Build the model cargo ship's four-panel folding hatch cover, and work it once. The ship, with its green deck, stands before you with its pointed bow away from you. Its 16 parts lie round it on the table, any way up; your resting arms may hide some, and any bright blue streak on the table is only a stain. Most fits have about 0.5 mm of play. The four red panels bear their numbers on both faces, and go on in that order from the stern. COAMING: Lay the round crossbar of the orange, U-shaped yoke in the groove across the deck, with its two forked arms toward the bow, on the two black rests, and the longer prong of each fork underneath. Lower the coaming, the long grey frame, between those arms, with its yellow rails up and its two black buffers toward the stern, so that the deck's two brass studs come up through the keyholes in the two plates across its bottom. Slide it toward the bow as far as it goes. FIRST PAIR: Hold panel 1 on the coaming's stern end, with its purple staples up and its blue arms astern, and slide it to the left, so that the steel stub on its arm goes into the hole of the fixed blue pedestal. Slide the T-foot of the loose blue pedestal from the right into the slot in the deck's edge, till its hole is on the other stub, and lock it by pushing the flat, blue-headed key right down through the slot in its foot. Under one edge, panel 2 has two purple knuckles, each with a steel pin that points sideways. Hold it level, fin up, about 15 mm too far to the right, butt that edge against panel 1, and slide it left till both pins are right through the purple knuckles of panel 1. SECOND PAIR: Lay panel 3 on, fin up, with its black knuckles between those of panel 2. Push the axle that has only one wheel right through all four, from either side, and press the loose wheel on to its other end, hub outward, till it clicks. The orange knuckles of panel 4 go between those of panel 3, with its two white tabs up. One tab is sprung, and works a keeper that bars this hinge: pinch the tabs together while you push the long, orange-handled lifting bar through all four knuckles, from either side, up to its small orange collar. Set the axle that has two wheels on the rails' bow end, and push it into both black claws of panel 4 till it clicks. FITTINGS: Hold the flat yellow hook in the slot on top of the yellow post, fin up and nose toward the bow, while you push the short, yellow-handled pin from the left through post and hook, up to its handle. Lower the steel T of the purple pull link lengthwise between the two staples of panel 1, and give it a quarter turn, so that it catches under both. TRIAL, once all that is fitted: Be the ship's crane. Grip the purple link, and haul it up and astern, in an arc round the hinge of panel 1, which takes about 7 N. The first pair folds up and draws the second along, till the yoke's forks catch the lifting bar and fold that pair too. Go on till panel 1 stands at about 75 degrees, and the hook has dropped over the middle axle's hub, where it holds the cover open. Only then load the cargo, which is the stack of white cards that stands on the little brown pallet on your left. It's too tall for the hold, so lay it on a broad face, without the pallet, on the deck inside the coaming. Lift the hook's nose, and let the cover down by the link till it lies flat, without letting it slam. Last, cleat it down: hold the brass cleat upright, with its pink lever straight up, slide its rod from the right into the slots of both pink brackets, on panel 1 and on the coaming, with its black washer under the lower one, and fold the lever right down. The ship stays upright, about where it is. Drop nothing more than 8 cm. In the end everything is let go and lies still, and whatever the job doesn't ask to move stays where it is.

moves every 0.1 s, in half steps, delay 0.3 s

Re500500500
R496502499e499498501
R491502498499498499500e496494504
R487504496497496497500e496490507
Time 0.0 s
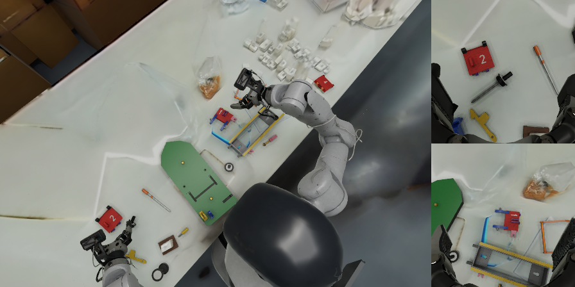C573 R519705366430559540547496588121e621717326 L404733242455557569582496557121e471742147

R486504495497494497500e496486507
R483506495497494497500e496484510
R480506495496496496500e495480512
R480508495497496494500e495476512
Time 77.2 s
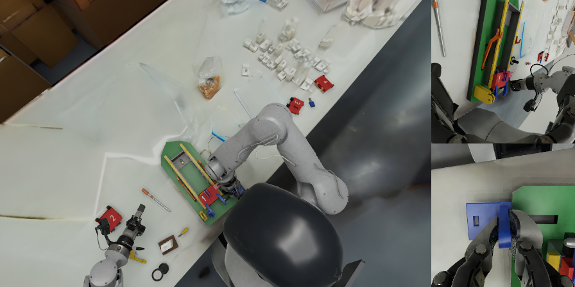C573 R522787276531589466422503438011e543663317 L428737257519559579523419555120e447660147

hold
hold
R494498495497500503490
R491496492495498506490
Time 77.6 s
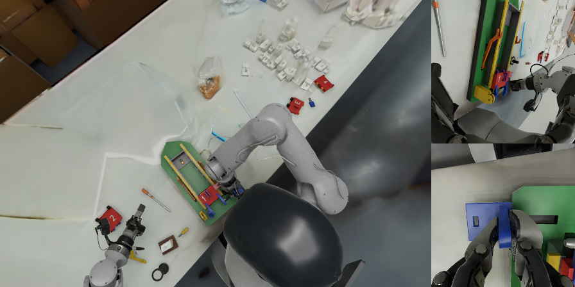C573 R522787276531589466422503438011e543663317 L428737257519559579523419555120e447660147

R491496492495500506490
R488498489
R485498486
R482498484
R479498481
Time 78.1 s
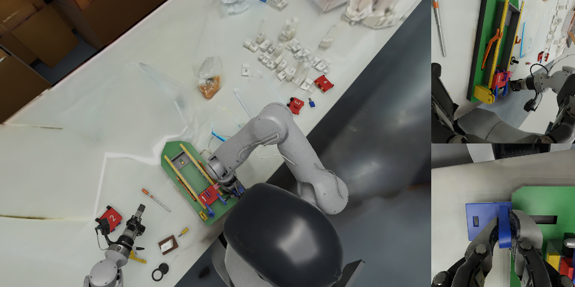C573 R522787276530589465422501437011e544663318 L428737257519559579523419555120e447660147

R500500500500500500490
hold
hold
hold
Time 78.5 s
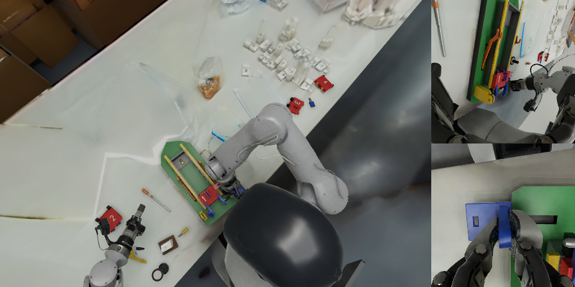C573 R522787276531589465422502437011e543663317 L428737257519559579523419555120e447660147

hold
R494498495
R490498491497500506490
R490498491
R487496488
R484496485
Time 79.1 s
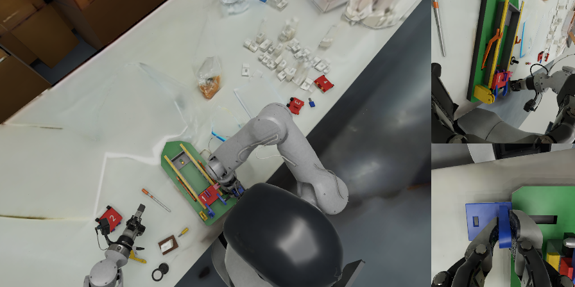C573 R522787276530589465422502437011e543663317 L428737257519559579523419555120e447660147

R481498482
R476498478
R478498480496500504490
R500500500500500500490
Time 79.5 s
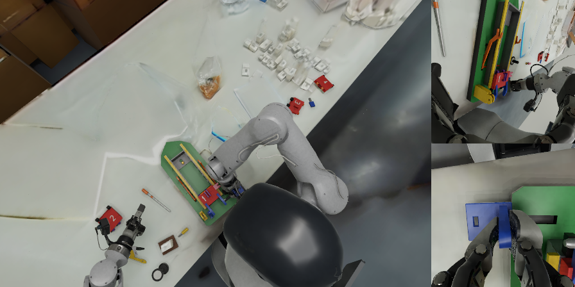C573 R522787276530589466422502437011e543663317 L428737257519559579523419555120e447660147

hold
hold
hold
hold
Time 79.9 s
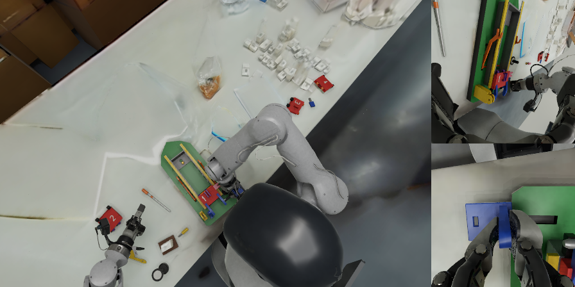C573 R522787276531589466422503437011e543663317 L428737257519559579523419555120e447660147

hold
R497498497
R496498499
hold
R496500499
R496502499
hold
R499502499
R500502497
hold
R500500497
R500498497e495494493
R499496499e495494490
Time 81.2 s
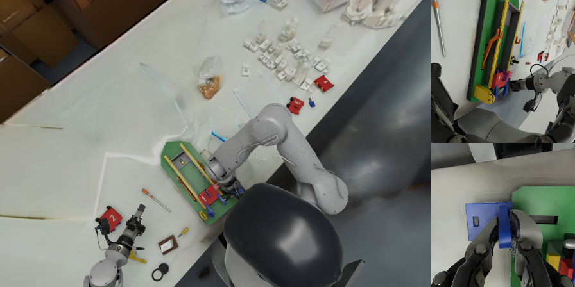C573 R522787276531589466422503437011e543663317 L428737257519559579523419555120e447660147

R499496499
R499498499
R497500497
hold
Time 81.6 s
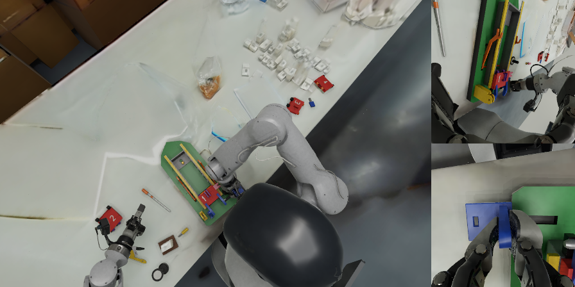C573 R522787276530589466422503437011e542662316 L428737257519559579523419555120e447660147

hold
hold
hold
R500500500
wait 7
R500498500
R500496500
R497496500
R496498502
R494502500
R496504499
R496506499
R497506497
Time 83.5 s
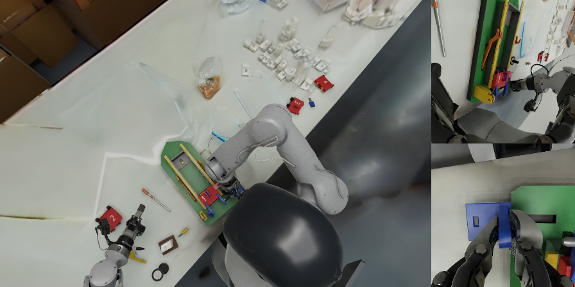C573 R522787276531589466422503438011e542662316 L428737257519559579523419555120e447660147

R498506496
R500504494
R501502496
R501496493
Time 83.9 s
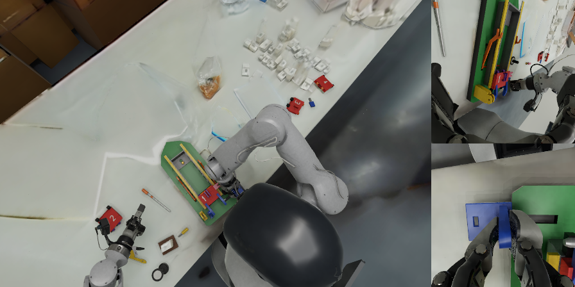C573 R522787276531589466422503438011e542662316 L428737257519559579523419555120e447660147

R500494494
R498492496
R496492499
R496494499
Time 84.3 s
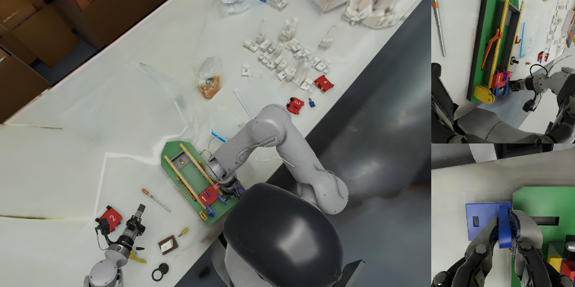C573 R523788276531589466422503437011e542662316 L428737257519559579523419555120e447660147

R496500499
R496502499
R496502499
R496502499
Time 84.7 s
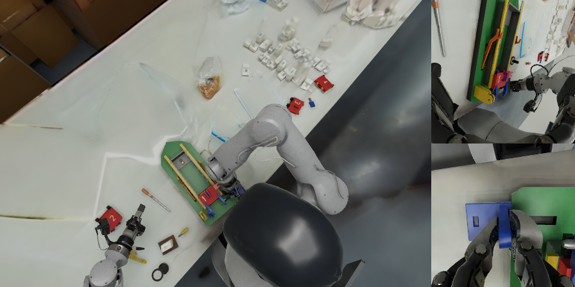C573 R522787275531589466422503437011e542662316 L428737257519559579523419555120e447660147

hold
R497502500
R500500500
hold
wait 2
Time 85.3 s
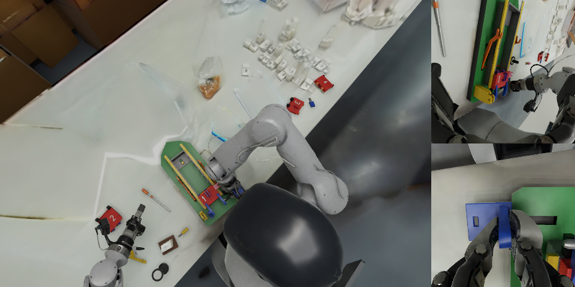C573 R522787276531589466422503438011e542662316 L428737257519559579523419555120e447660147

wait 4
R496500496
R491500495499500501490
R488500492
R484500488497500503490
R485500489
R500500500500500500490
hold
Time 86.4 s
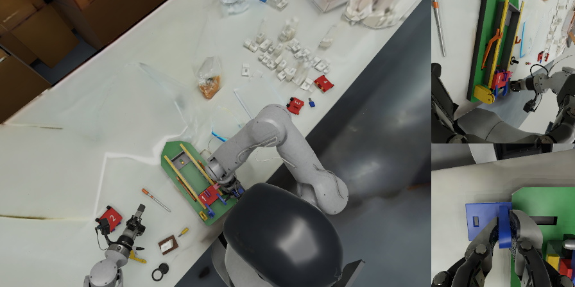C573 R522787276531589466422503438011e542662316 L428737257519559579523419555120e447660147

hold
hold
R494500495499500501490
R491500492497500503490
R485500489496500504490
R484500488496500504490
R479500484495500506490
R500500500500500500490
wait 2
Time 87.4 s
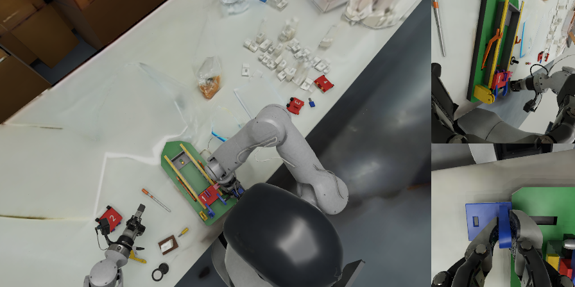C573 R522787276531589466422503438011e542662316 L428737257519559579523419555120e447660146

hold
R500500500 L520502496504502501500
R503500503 L539502493510506504500
R504498504 L577504487519512506500
R505498507 L603506483524516509500
R506500505 L625512479529518507500
R506500503 L631518479531518507500
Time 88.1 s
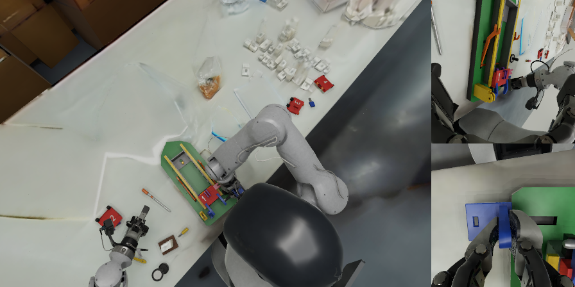C573 R522787276531589465422503438011e542662316 L433738256520555581527417550120e449662143

R504500501 L633526476530520509500
L631532476529520507500
L631538476529520507500
L631540476530518506500
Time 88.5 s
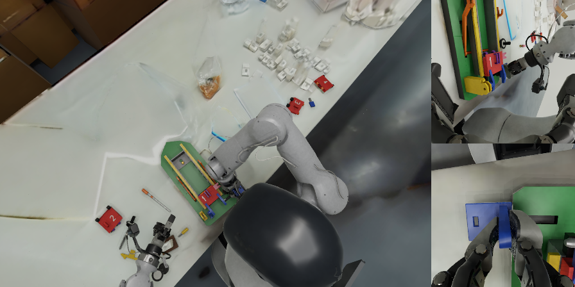C573 R522787276531589465422502437011e543662316 L458740251527539588539412527120e452669134

L629542477530518506500
L628546479529518504500
L618548481529516504500
L611552482527514506500
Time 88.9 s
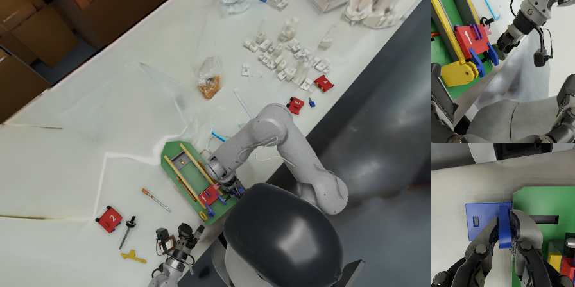C573 R523787276531589465422503438011e543662316 L485747245539523589549413501120e455684128

L591548486521510503500e583602478
L575540490517508502500e577582487
L548530492511506502500
L531518496507504501500
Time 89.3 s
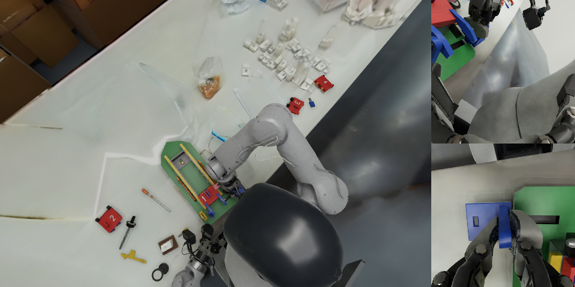C573 R523787276531589466422503438011e543662316 L509757240550508586553419477120e466708122

L514508499
L504502501
hold
hold
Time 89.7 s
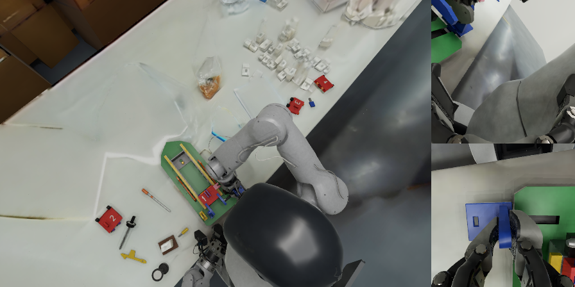C573 R523787276531589465422503438011e543662316 L519762238554502584553422468120e476718121

hold
R500500500497502500490
R499500501493502502490
R497502503492504503490
R497502503493504502490
R499502501493504502490
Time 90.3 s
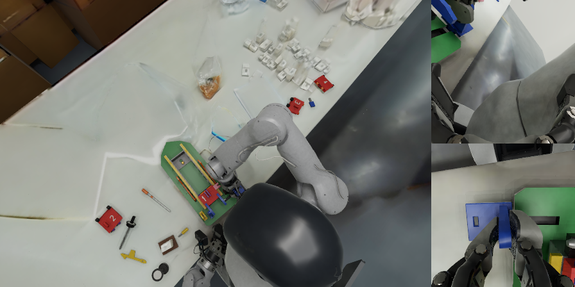C573 R523787276531588464422502438011e543662317 L519763238553502584553422468120e476719121

R497502500493504502490
hold
hold
hold
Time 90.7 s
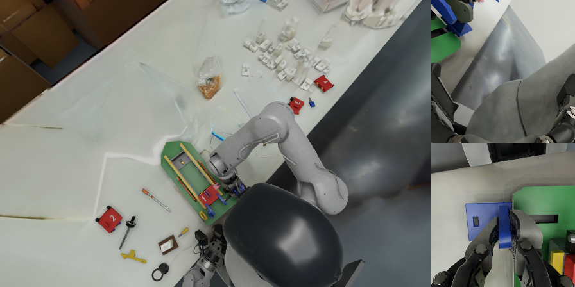C573 R523787276529586459420498440011e545663319 L519763238553502585553422468120e476719121

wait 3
R499500499
R496500496
R493500496
R493498493
R495498493497500500490
R494500492
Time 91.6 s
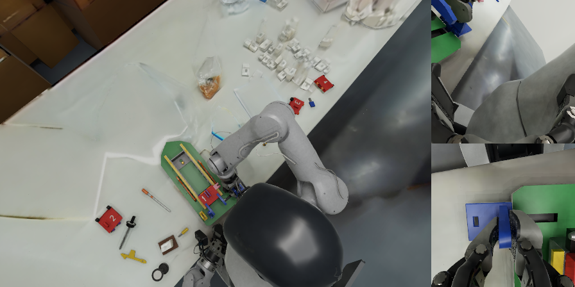C573 R522787276528586458420497440011e545664319 L519763238553502585553422468120e476719121

R491500492
R490500491
R500500500500500500490
hold
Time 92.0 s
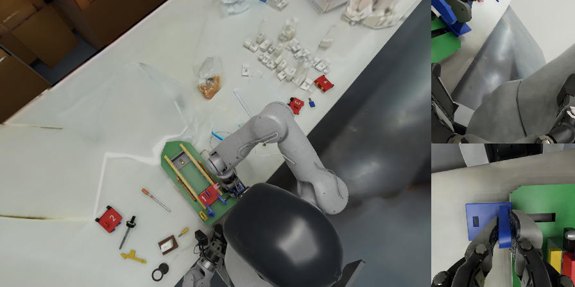C573 R522787276529586457420497441011e545664319 L519763238553502585553422468120e476719121

hold
hold
hold
R497500497
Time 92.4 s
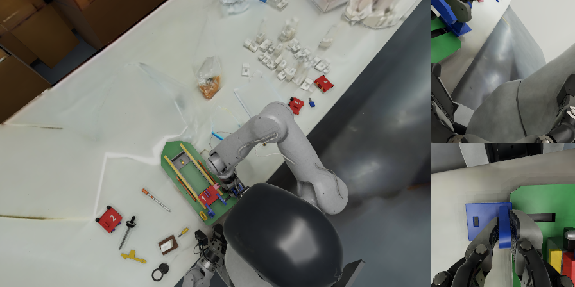C573 R522787276529585457420498441011e544664319 L519763238553502585553422468120e476719121

R497498497
R496498496501498501490
R494500495
R493500493499500501490
R491498492
R487498488
R484500485497500503490
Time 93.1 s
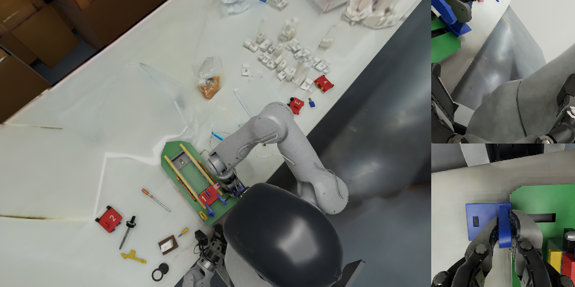C573 R522787276529586458420498440011e544664319 L519763238553502585553422468120e476719121

R484500485
R500500500500500500490
hold
hold
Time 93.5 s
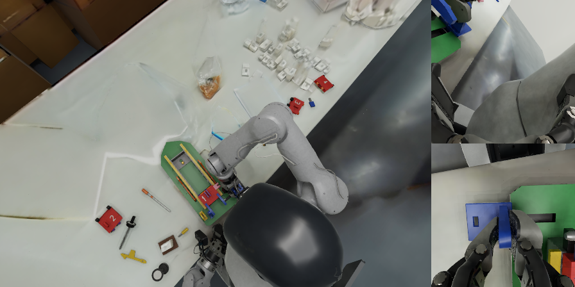C573 R522787276530586458420499440011e544664319 L519763238553502585553422468120e476719121

hold
hold
hold
R500500500
R500498500499500501490
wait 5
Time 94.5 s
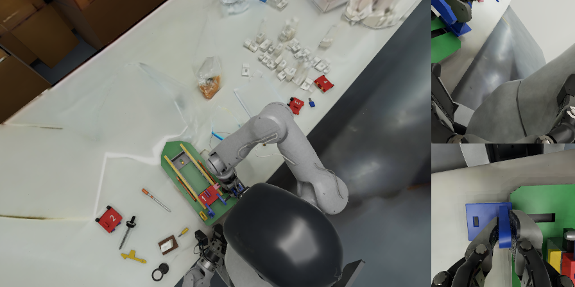C573 R522787276530586457420498440011e544664319 L519763238553502585553422468120e476719121

R500500497500500503490
R498500496
R497500494
R494500495
R494500495
R493500493499498501490
R491500492
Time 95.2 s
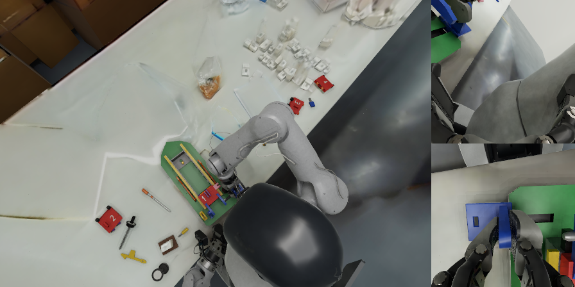C573 R522787275528586457420497440011e545664319 L519763238553502585553422468120e476719121

R490500491
R490500491
R491500492
R495500493
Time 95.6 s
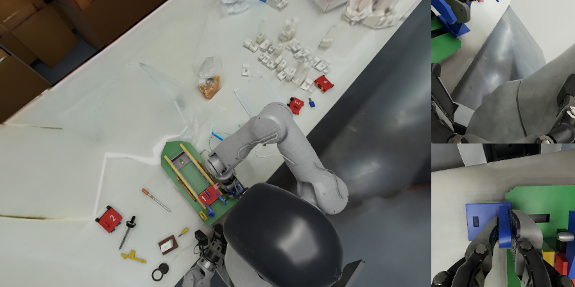C573 R520787274528586457420496440011e544664319 L519763238553502585553422468120e476719121

R498500496
hold
hold
R500500497500500500514
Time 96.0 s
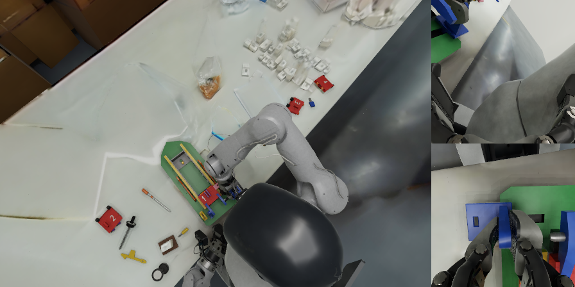C573 R519787273528586457420496440011e543665318 L519763238553502585553422468120e476719121

R500500497500500500506
R500500500
hold
R496484510
R489468517
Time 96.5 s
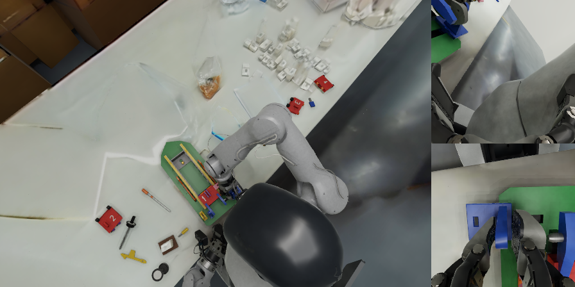C573 R519787273528586457420496440018e543664318 L519763238553502585553422468120e476719121

R483456528
R477448531
R479454529
R481464523
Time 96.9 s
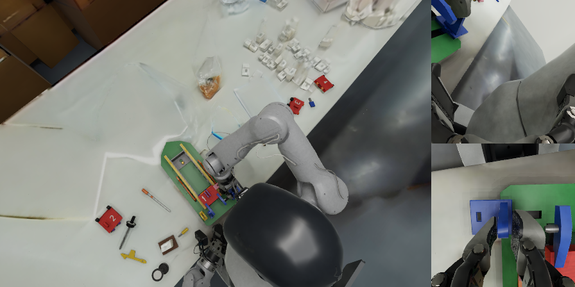C573 R518783275529585457421496439017e544662318 L519763238553502585553422468120e476719121

R491480513
R496494507
hold
hold
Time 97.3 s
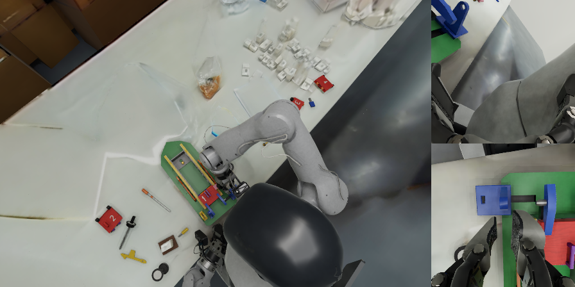C573 R515775279528586457420496440017e547657317 L519763238553502585553422468120e476719121

hold
R504496504499502510483
R510492507497504519483
R522490509494510533493
R530492511494514546500
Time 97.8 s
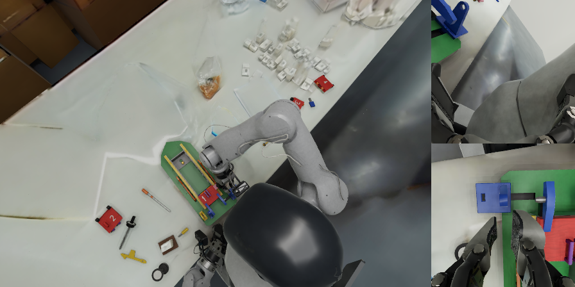C573 R515774279527586457420495440012e549656318 L519763238553502585553422468120e476719121

R540498512491516554500
R542508511490516558500
R544520508488518557500
R544528508486520557500
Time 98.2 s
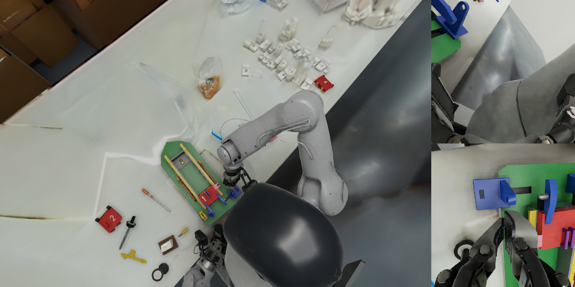C573 R518773282500589454422471444000e567654325 L519763238553502585553422468120e476719121

R543542509485520554500
R541552508487518550500
R527560500490514534500
R515566495492512520500
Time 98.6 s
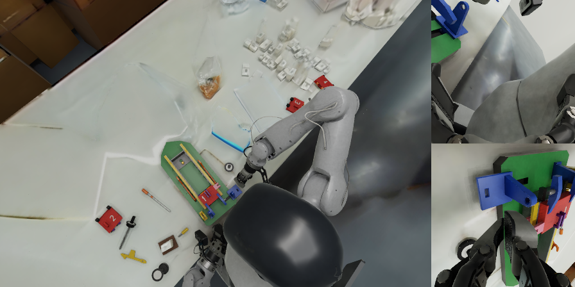C573 R524776285458576450439436454000e594662333 L519763238553502585553422468120e476719121

R499550489495506509500
R495536487
R494516492
R500508497
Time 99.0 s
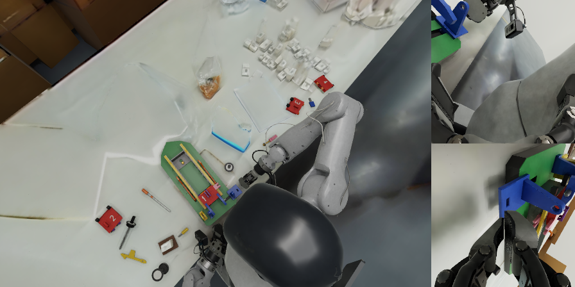C573 R528786285438561451453421462000e606679336 L519763238553502585553422468120e476719121

hold
hold
hold
hold
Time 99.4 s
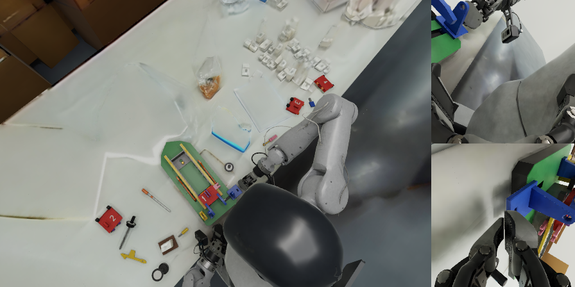C573 R527789284437560450453420463000e604683337 L519763238553502585553422468120e476719121

R496500499
R493498496
R490498493
R490498491
R492500490
R492500490
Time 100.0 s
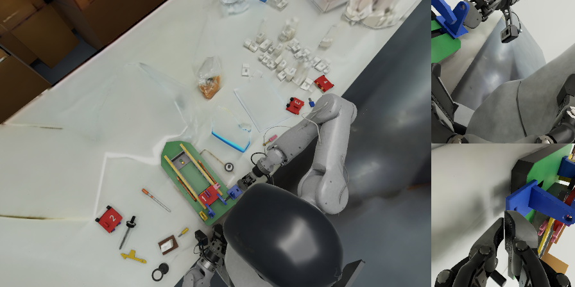C573 R526789284437560451453420463000e603683338 L519763238553502585553422468120e476719121

R492500490
R494500492
R494500492
R491500492
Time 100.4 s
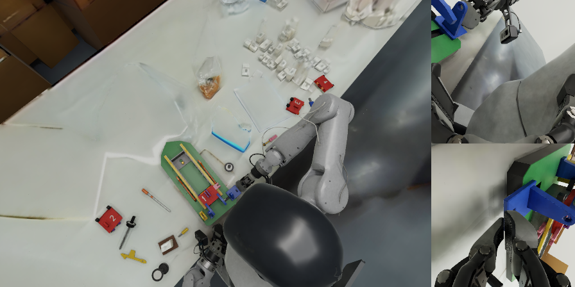C573 R524789282437560451453420462000e602684338 L519763238553502585553422468120e476719121

R491498492
R492500490
R492500490
R492500490
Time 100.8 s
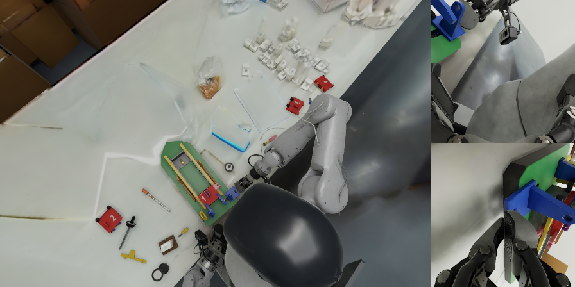C573 R523789281437560451453420463000e600685338 L519763238553502585553422468120e476719121

R492498490
R492500490
R494500492
R494500492
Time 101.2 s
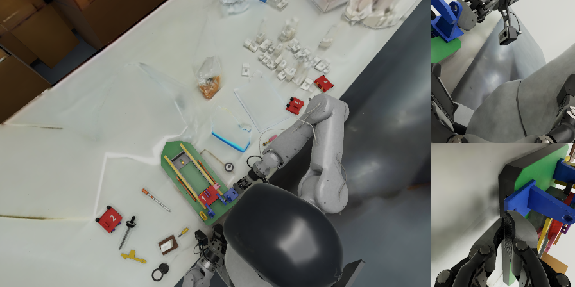C573 R521789280437560451453420462000e598685339 L519763238553502585553422468120e476719121

R491500492
R491500492
R492500490
R492500490
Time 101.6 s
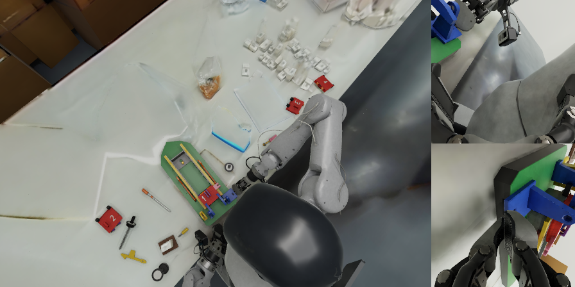C573 R519789278437560451453420463000e596686339 L519763238553502585553422468120e476719121

R494498492
R492498490
R491500492
R492500490
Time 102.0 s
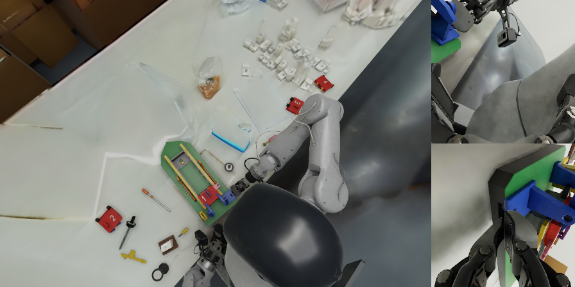C573 R518789277437560451453420463000e594687339 L519763238553502585553422468120e476719121

R500500500
R500500500500500500500
hold
hold
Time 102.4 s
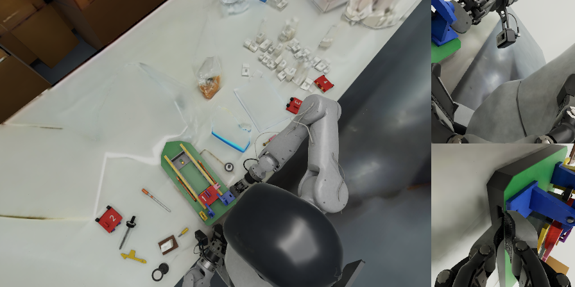C573 R517790276438561451452421462000e593687340 L519763238553502585553422468120e476719121

hold
R507490504
R515478511
R519470518
R521466519
R516472518
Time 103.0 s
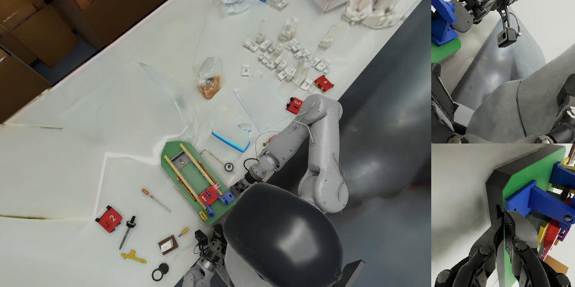C573 R518789277438561451452421462000e595686339 L519763238553502585553422468120e476719121

R513476515
R508486510
R502494504
hold
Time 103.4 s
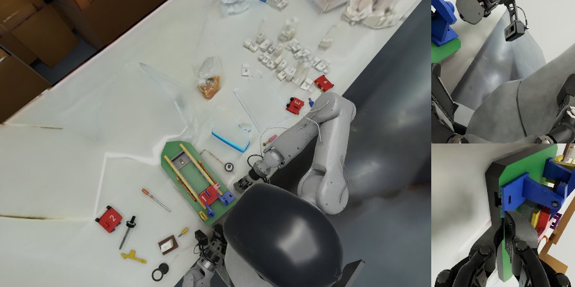C573 R521783280438561451452421462000e602681338 L519763238553502585553422468120e476719121

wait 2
R516502515503502497540
R531502531505504494540
R559502562509508490540
R579500586514510488520
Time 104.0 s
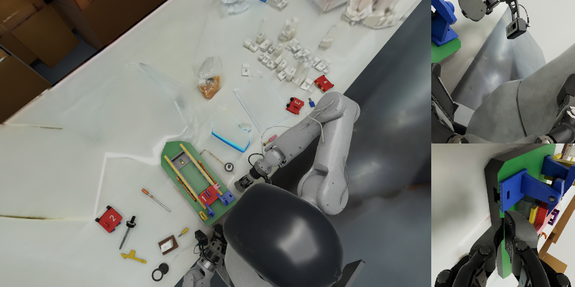C573 R522782281438562451452421462005e605678336 L519763238553502585553422468120e476719121

R588500602516512485507
R596502612519512482500
R601502614519512482500
R604502614519512482500
